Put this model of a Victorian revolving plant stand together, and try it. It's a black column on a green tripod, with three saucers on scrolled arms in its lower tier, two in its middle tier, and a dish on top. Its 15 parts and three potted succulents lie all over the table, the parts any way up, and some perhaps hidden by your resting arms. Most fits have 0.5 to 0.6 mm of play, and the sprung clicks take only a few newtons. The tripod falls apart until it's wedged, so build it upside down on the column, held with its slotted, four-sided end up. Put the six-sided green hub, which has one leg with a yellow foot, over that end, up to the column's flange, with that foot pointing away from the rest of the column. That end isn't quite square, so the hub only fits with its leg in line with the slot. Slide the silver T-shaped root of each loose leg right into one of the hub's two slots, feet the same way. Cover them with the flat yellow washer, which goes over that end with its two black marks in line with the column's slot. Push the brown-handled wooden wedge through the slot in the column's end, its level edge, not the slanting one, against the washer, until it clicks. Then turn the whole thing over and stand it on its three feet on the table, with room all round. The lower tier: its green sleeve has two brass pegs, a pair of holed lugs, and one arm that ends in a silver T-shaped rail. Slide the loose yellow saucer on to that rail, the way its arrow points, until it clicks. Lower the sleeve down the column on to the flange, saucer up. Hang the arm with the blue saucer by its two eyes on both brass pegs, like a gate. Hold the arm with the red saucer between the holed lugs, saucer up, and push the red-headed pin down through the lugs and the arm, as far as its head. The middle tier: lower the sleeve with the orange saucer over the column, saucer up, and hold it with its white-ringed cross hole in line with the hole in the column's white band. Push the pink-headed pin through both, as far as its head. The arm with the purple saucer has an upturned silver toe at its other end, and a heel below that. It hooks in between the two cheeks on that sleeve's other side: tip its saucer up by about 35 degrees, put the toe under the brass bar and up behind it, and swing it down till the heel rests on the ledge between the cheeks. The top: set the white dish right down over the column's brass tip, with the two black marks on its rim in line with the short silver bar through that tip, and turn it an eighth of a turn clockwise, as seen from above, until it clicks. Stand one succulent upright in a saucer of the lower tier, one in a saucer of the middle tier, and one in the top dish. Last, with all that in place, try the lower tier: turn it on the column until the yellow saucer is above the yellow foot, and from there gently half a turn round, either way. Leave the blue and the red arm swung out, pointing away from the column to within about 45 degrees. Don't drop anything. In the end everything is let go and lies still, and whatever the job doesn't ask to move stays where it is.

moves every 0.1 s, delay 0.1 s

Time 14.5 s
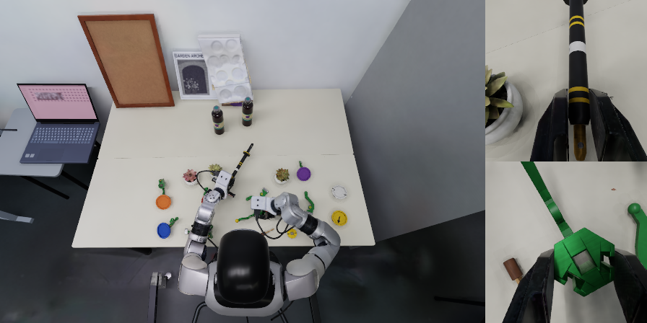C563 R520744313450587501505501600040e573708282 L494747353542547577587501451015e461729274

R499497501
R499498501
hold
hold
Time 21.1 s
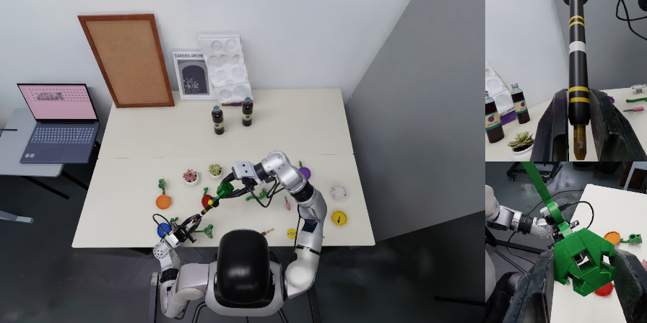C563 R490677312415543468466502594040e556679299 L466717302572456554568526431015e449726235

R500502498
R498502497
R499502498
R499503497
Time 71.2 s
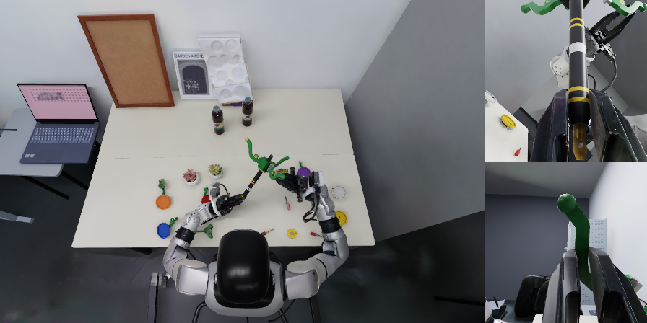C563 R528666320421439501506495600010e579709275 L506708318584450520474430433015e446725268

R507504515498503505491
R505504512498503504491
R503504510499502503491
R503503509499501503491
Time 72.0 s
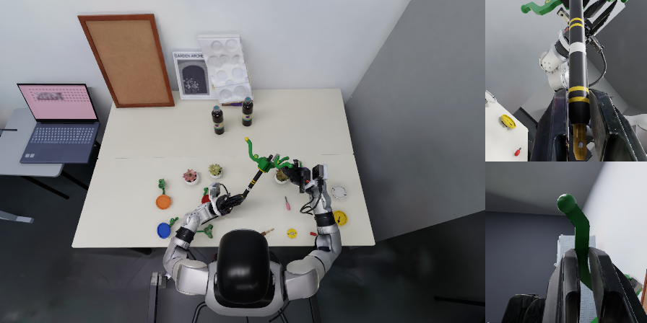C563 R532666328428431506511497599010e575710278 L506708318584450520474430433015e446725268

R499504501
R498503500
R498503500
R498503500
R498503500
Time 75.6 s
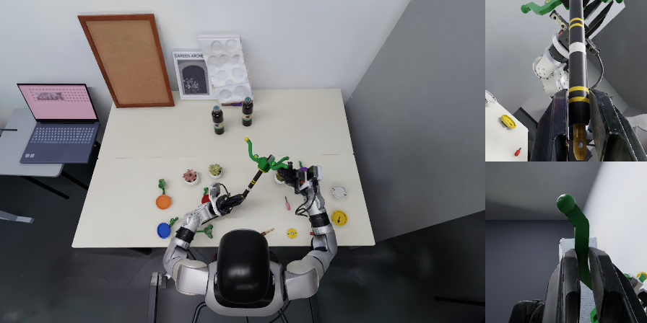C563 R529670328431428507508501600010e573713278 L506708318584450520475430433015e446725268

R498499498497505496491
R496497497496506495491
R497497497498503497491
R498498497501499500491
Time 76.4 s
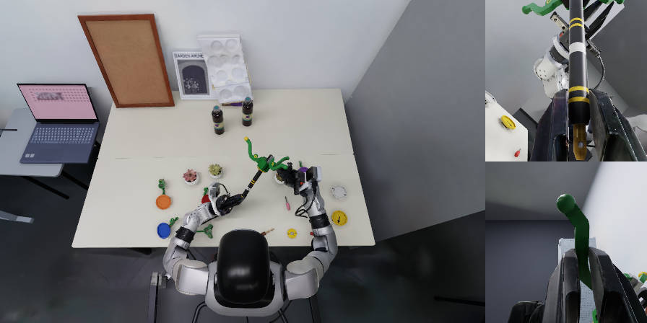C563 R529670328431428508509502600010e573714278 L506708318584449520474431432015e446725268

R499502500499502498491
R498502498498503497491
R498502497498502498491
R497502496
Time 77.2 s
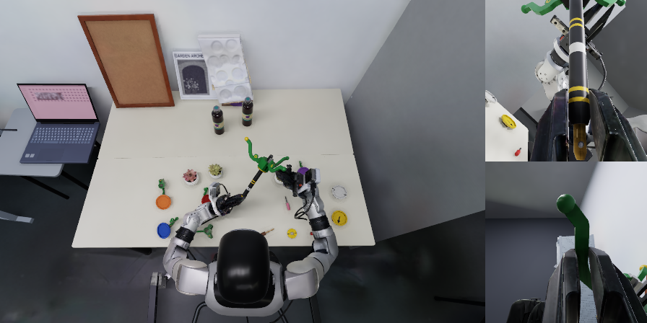C563 R528672326430429510510504599010e573715276 L506708318584450520475430433015e446725268

R496505494
R496505495
R497504496
R497504496
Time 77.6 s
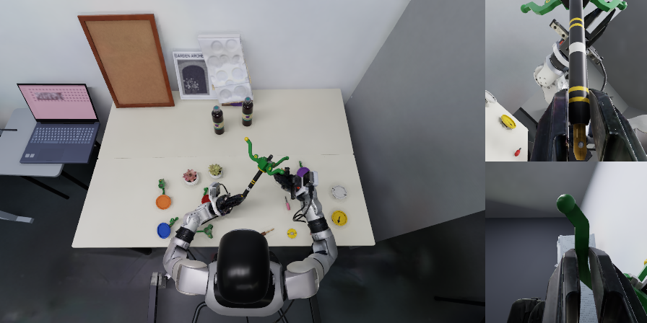C563 R527673325430429510510504599010e573716275 L506708318584450520474431433015e446725268

R498504496
R498503497
R499501498
hold
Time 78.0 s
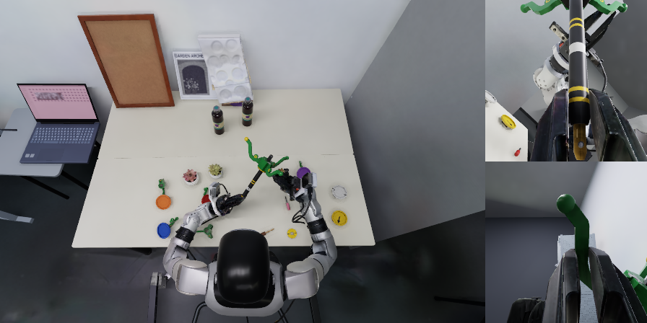C563 R526674325430429510511503599010e573716274 L506708318584450520474431433015e446725268

hold
hold
hold
hold
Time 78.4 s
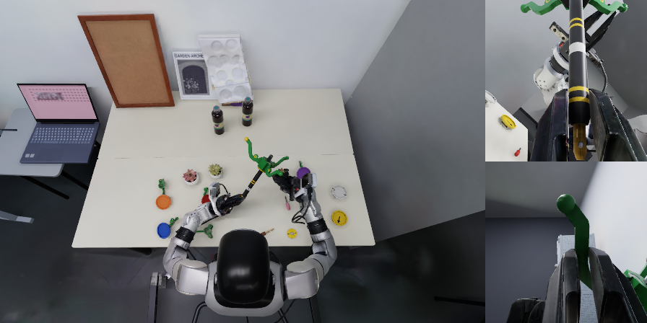C563 R526674324430429510511504599010e572717274 L506708318584450520474431433015e446725268

R499501499501500500514
R499500500501500500507
R500500500
hold
hold
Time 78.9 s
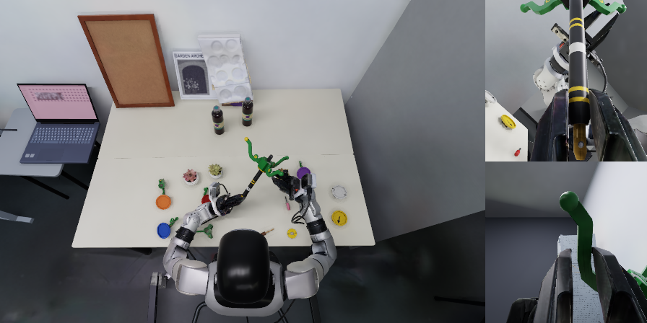C563 R526675324430429509511503599016e572717274 L506708318584450520474431433015e446725268

hold
hold
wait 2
R509509499
R518518498
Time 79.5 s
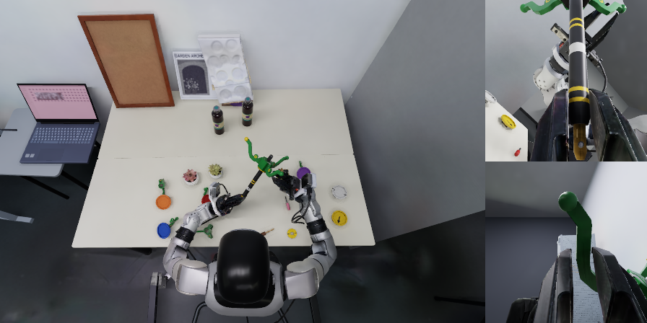C563 R526675324430430509510502599016e573717273 L506708318584450520474431433015e446725268

R520525499497502496540
R517526498495502493540
R511529497491503488540
R507531497489504485522
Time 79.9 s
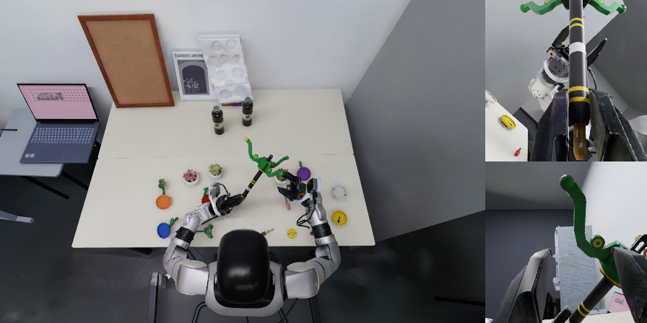C563 R532684323425435514513506599055e576716269 L506708318584450520474431433015e446725268

R504533496488505482510
R502532495488505482500
R502532495488505482500
R502532494488505482500
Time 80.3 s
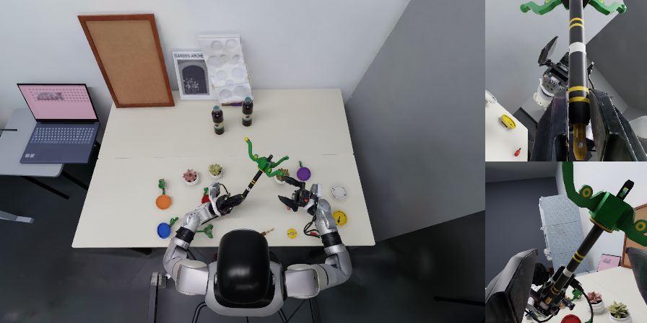C563 R534697322414458529523519595071e582712260 L506708318584450520474431433015e446725268

R503533494489505481500
R503533494489506481500
R504533495489506481500
R504534494488506481500
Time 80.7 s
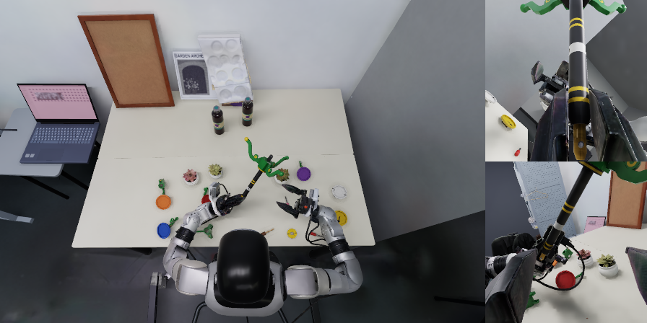C563 R535708320410481538533526591071e586707255 L506708318584450520474431433015e446725268

R505534493489506481500
R506534492489507481500
R507534491489507481500
R507535490489507480500
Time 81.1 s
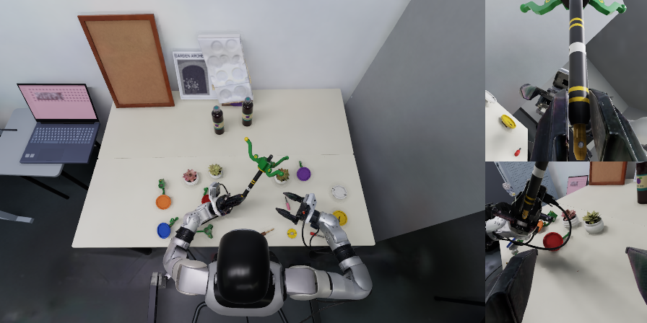C563 R537720317411508545546530584071e588701251 L506708318584450520474431433015e446725268

R508534489490507480500
R509535488490507480500e502488490
R511534486491507480500e502488490
R513534485491507480500
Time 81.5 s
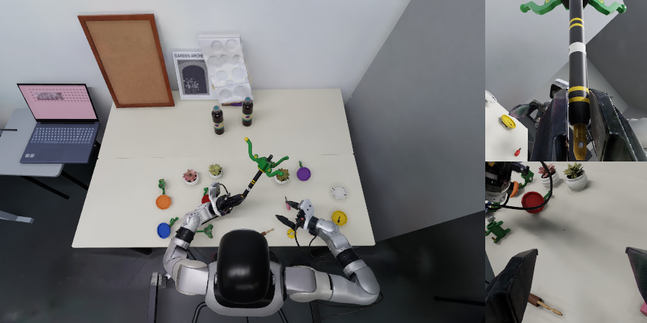C563 R541734312422538550561528574071e590694247 L506708318584450520474431433015e446725268

R515533481491507479500
R516531480491508479500
R518528476491508479500
R519524476492507480500
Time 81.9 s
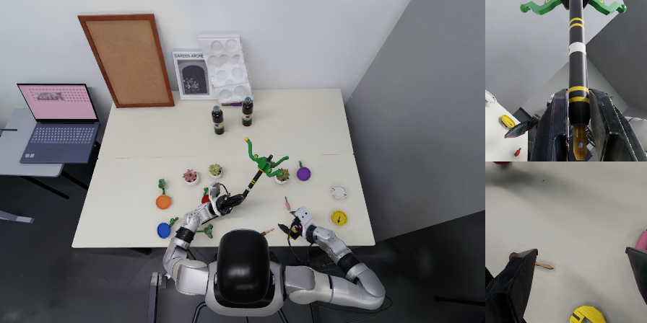C563 R545743305437559550572521567071e590689246 L506708318584450520474431433015e446725268

R513516483495505486500
R512507486497503488500
R514505484496503489500
R514503483495502488500
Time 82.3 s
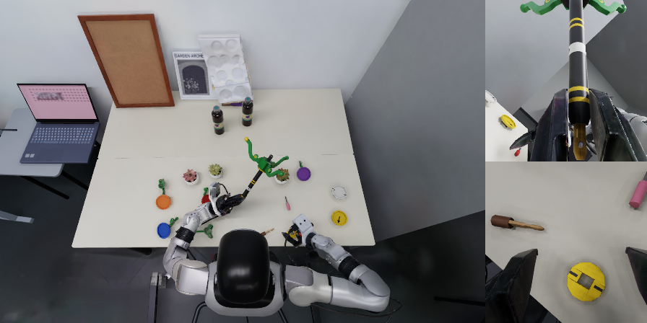C563 R551749297452574547578512561071e590682245 L506708318584450520474431433015e446725268

R510498494499502492500
R510498494497501492500
R510499494497501493500
R509500491495501493500
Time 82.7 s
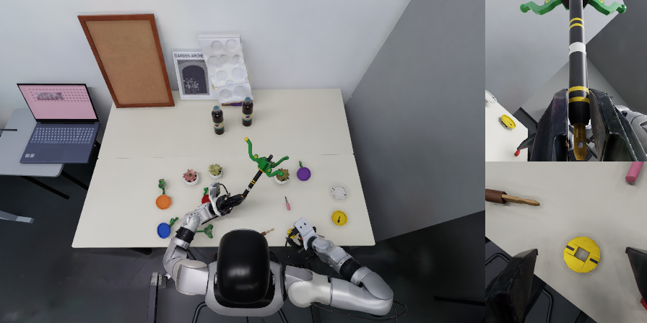C563 R554748294460580544579506560071e589678243 L506708318584450520474431433015e446725268

R509500492496501493500
R509500491495501493500
R509501491496502494500
R508501492496502495500
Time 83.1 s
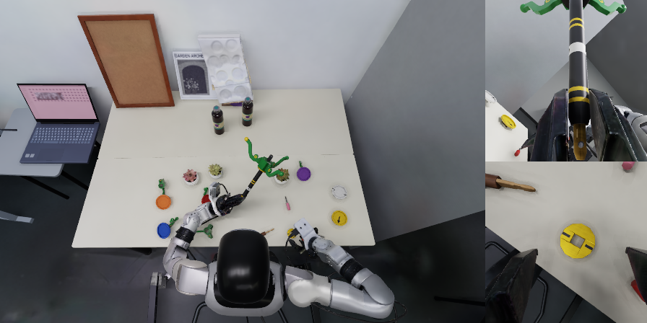C563 R556747292466585541579502561071e589678242 L506708318584450520474431433015e446725268

R506502493497502497500
R504502495497502498500
R503503495
R503503495
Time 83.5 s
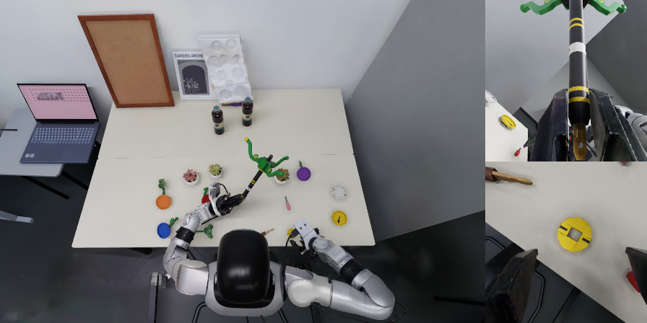C563 R557747292470586540580500561071e589677241 L506708318584450520474431433015e446725268

R502503496
R503503496
R502503496
R502502497
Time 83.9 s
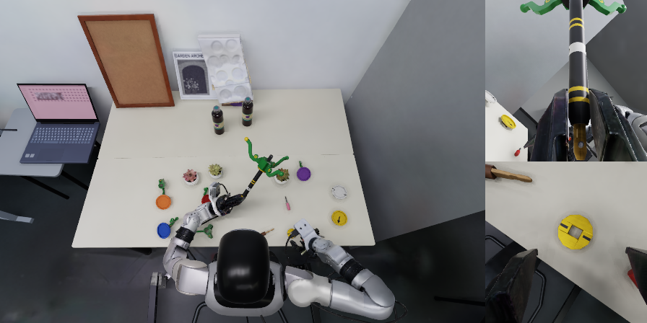C563 R557747291470587539580501560071e589677241 L506708318584450520474431433015e446725268

R501501499
hold
hold
hold
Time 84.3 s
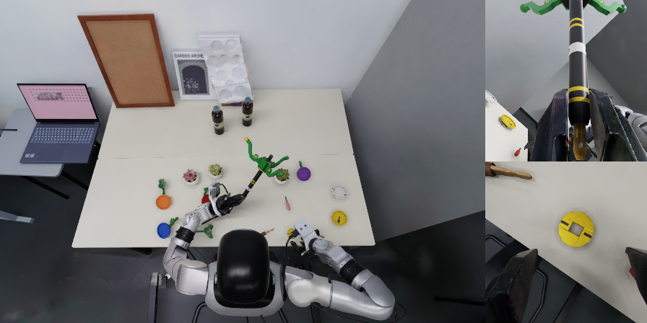C563 R558748291470587539581501559071e589677241 L506708318584450520474431433015e446725268

R499506502500499500500
R497511504500498501500
R495514506500497501500
R495515505
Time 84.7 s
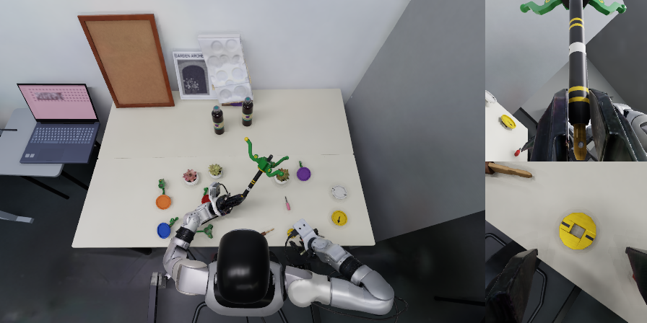C563 R557750292469587538578501562071e588675248 L506708318584450520474431433015e446725268

R496513504
R498511504500502502500
R498509504501503503500
R497506507502502502500
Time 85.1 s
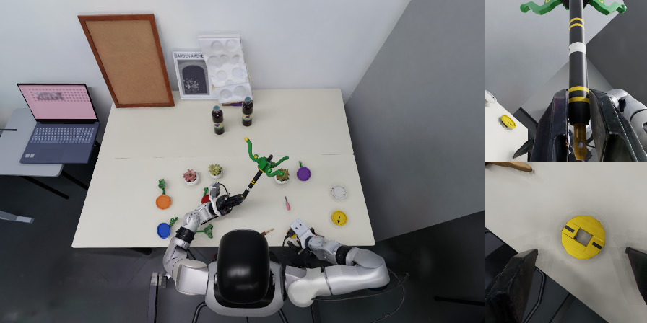C563 R556755292469588535577502564071e586672259 L506708318584450520474431433015e446725268

R497504510503502502500
R496503511503501501500e498506508
R497502508503501501500e501506502
R499500506
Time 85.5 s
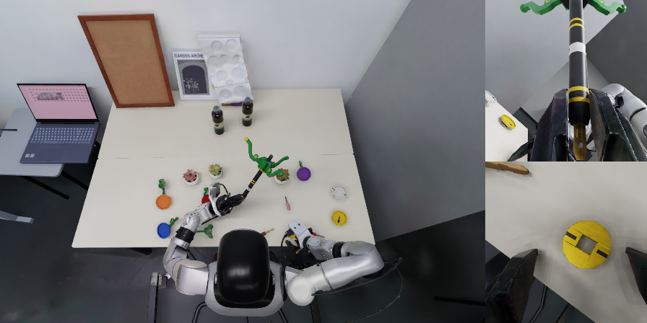C563 R554757294467587537579503562071e584672266 L506708318584450520474431433015e446725268

R501500503501499499460
R502500501500499499460
R501500499500499500460
R501501499499500500461
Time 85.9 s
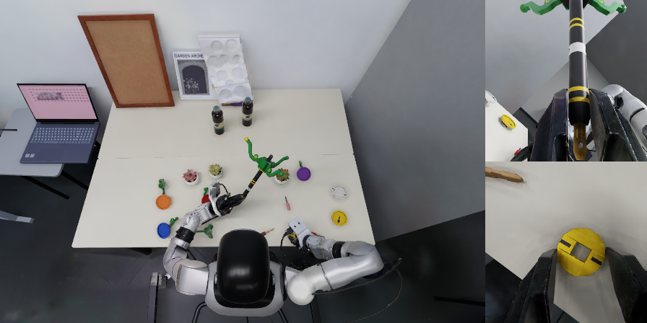C563 R554757295468587538579502562038e584673266 L506708318584450520474431433015e446725268

R501501499500500500463
R501501499500500499463
R501500499500500500463
hold
